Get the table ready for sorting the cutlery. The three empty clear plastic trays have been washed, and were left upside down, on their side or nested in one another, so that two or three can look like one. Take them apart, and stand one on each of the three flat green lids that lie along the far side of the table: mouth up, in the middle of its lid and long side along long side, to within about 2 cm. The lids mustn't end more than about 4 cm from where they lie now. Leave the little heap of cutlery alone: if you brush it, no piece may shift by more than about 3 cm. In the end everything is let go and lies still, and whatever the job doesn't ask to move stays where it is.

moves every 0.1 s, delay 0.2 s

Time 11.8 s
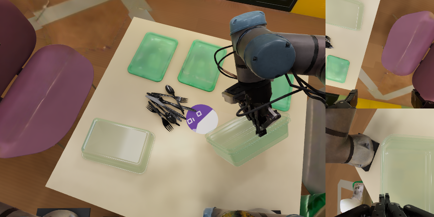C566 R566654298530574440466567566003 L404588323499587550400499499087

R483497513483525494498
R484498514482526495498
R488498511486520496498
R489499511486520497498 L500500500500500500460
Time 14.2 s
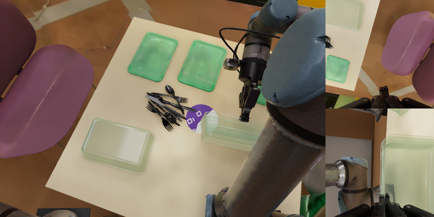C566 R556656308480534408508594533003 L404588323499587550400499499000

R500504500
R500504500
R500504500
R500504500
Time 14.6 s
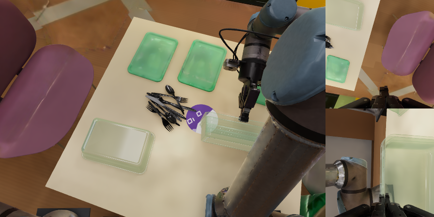C566 R556657308480534408508594533003 L404588323499587550400499499000

R500504500
R500503500
R500502500
hold
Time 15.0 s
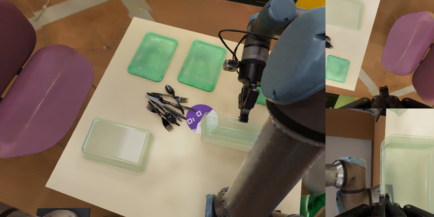C566 R556658308480534408508594533003 L404588323499587550400499499000

hold
L501500501
L504501504500503501500
L509503508500507503500
L516505513501512505500
L523507519501517507500
L530510524501521509500
L538512528501526511500
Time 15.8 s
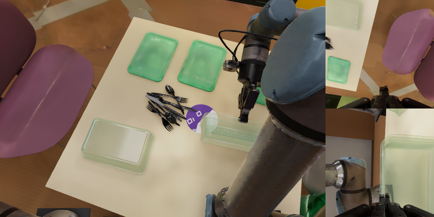C566 R556658308480534408508594533003 L406588325500587550400498504000

L546515531502531513500
L554517534502535515500
L562520535503539516500
L569523535504543518500
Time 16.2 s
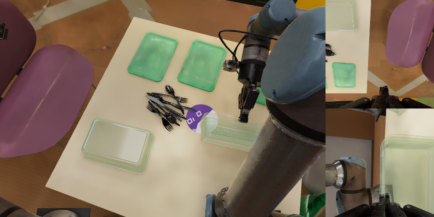C566 R556658308480534408508594533003 L416592332504586551405488528000

L576525534505546519500
L583528532506549520500
L589531529507551521500
L594533525508553522500
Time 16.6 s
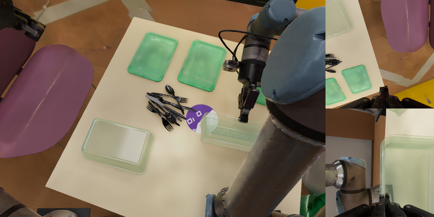C566 R556658308480534408508594533003 L430596340508586551420475555000

L599535520509555523500
L603537514510556524500
L606539508511557524500
L608541501512558524500
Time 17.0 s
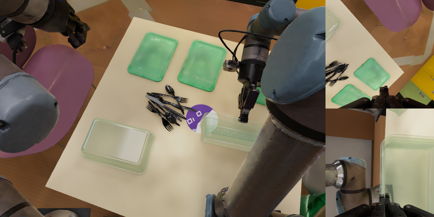C566 R556658308480534408508594533003 L455605347517584551462458582000

L608543494513559524500
L608544487514559524500
L607545481515558523500
L604545474516557522500
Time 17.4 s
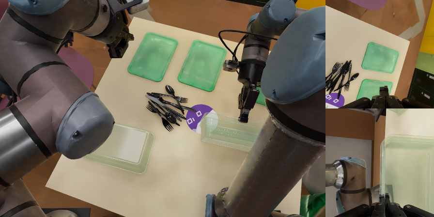C566 R556658308480534408508594533003 L478613347523584550507448585000

L601545469516556521500
L596545464517555521500
L591544460517553520500
L586543456517551519500
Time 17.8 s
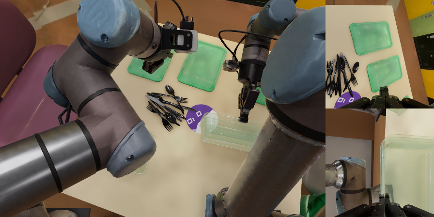C566 R556658308480534408508594533003 L506625341532582547558444559000

L579541454517549517500
L573539453517546516500
L566537453516543515500
L559534454515540513500
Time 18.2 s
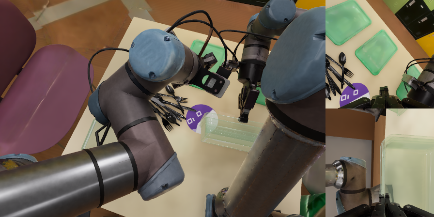C566 R556658308480534408508594533003 L526635331539581543584449520000

L552531456514536512500
L545528459513532510500
L538525463512528509500
L531521468510523507500
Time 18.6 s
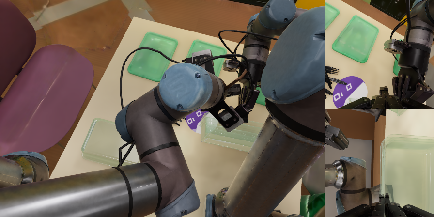C566 R556658308480534408508594533003 L540643320544581540590459486000

L524517475508518506500
L517512482506513504500
L510508488504508502500
L506505493502505501500
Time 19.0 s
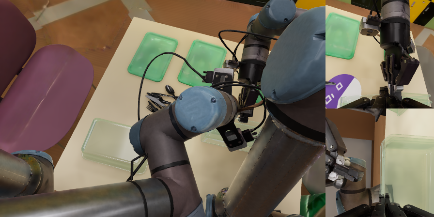C566 R556658308480534408508594533003 L548647313546580538588466466000

L503503496
L501502498
hold
hold
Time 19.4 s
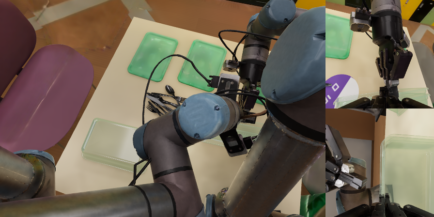C566 R556658308480534408508594533003 L549648311547580537586467462000

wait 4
L501505500
L501511500
L501517500
L501521500
L501517500
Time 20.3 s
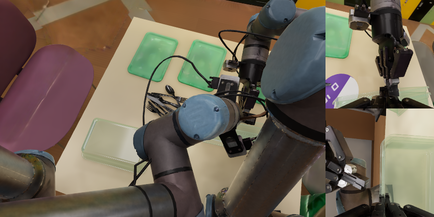C566 R556658308480534408508594533003 L549650311547580537586467461000

L501514500
L500511501
L500509501
L500507501
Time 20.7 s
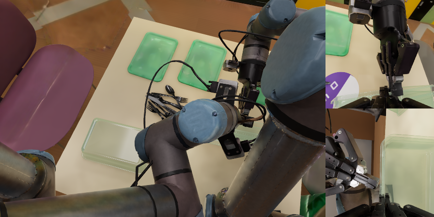C566 R556658308480534408508594533003 L549654311547580537586467461000

L500506501
L500506501
L499505500
L499505500
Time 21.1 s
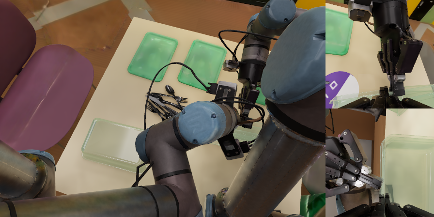C566 R556658308480534408508594533003 L550656311548580537586467461000

R500501502 L498505500
R501501504 L498505500
R501501506 L498505500
R502501508 L498506500
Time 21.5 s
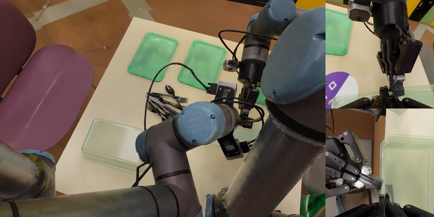C566 R556658308480534408508594533003 L550656311548579537586466461000

R502500511 L498506500
R503500513 L498506500
R504498516 L498506500
R504497519 L498505500
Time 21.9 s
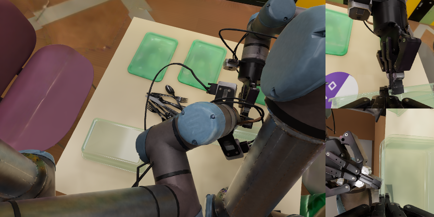C566 R557658310480533408507594532003 L550656311548579537586466461000

R505496521 L498505500
R505494522 L498503500
R505494522
R505494523
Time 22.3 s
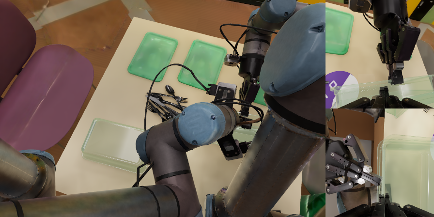C566 R558657314480534408508594533003 L550657311547580537586467461000

R504495520
R503491517501500500498
R502487514502500500498
R502482512503500499498
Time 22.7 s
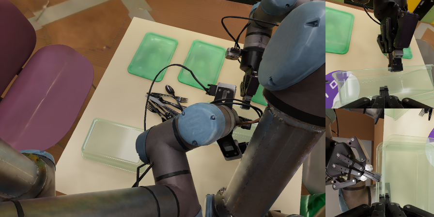C566 R559656319480534408508594533003 L549658311547580537586467461000

R501482509503500499498
R501480507507500499498 L500496500
R501478505511500498498 L500493500
R500476503513500497498 L500490500
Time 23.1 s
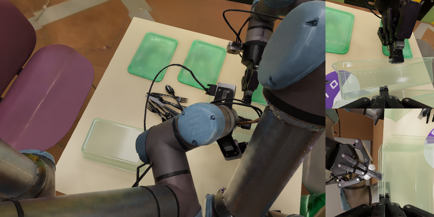C566 R560652322480536409508593535003 L549658311547580537586467462000

R500480502512500498498 L500491500
R500482499514500497498 L497488498500500500515
R499484498516500497498 L495485496500500500515
R499485497518500496498 L493482494500500500515
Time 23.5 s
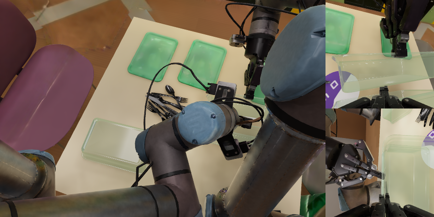C566 R560648323481544412510590543003 L549656311547580537586467462000

R499487496518500496498 L492482492500500500530
R499490496517500496498 L492484492500500500521
R499492496516500497498 L492486492500500500515
R499494496514500497498 L493487493500500500515
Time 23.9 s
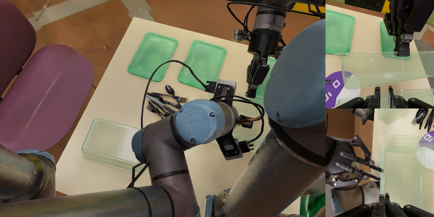C566 R559644322483558420513581557003 L547652310547580537586467462015

R499495496513500498498 L494488494500500500506
R500496497510500498498 L495491495
R500497497509500499498 L496492495500500500515
R500497498508500499498 L496493496500500500516
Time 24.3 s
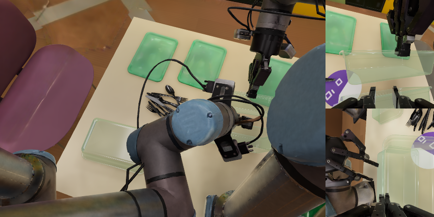C566 R559643321484567428515574565003 L546649308547580537587467462030

R500498498508500499498 L496493496500500500515
R499498498507500499498 L496493496501500500515
R499498498507500499498 L497493496501500500505
R499498498506501499498 L497493496
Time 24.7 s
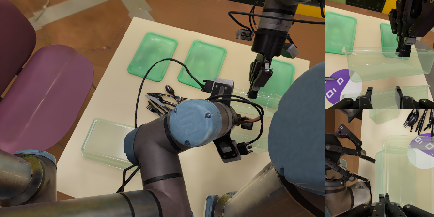C566 R559642320485572432516570570003 L544648308546580537587467462046

R500499498506501499498 L497494497
R500499498505500499498 L498494497
R500499498505500499498 L498495497
R500499498505500499498 L498495497
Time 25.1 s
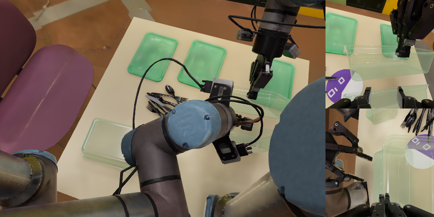C566 R559642320486575436516566573003 L544646307546580537587468462045

R500499498504500499498 L498496497
R500499499504500499498 L498496498
R500499498505500499498 L499497498
R500499498507500498498 L500498499
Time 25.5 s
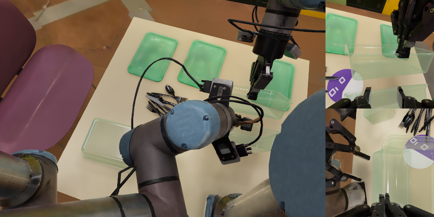C566 R559642320486578438517563576003 L543645306546580538587468462045

R500499497508500498498
R499500497509500498498
R499500497510500498498
R499500497510500498498
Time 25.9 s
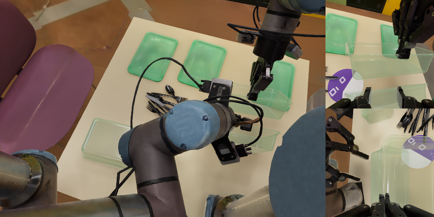C566 R559642319487581443518559579003 L543645306546580538587468462045

R499500497509500498498
R500499498506500499498
R500499499504500499498
hold
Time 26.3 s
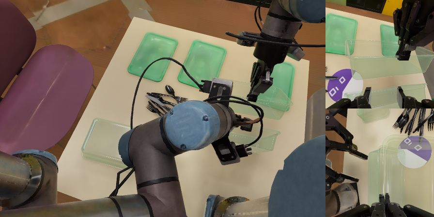C566 R559642318489585449519552583003 L543645306546580538587468462045

hold
hold
hold
hold
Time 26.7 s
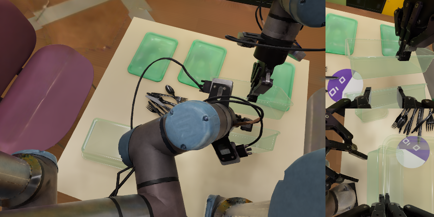C566 R559642318489586451519550584003 L543645306546580538587468462045

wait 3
R500501501500499501498
R500504507502497502498
R500509515504493505498
R500515525508488507498
R500520535511483510498
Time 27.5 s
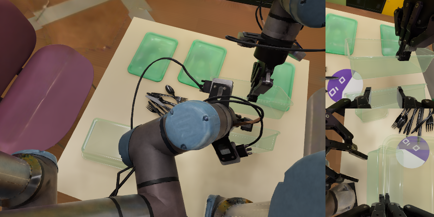C566 R559642319489587451517550585003 L543645306547580538587468462045

R500525545514477512498
R499529553517472513498
R498532560519468514498
R497535566521464515498
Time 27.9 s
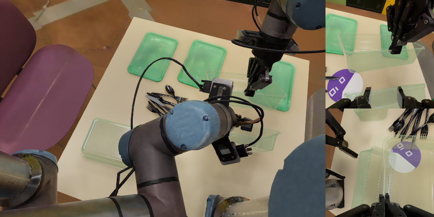C566 R559647328488590458500542591003 L543645306547580538587468462045

R497536571523461515498
R496536573524458514498
R495536574525456513498
R494535574525456511498
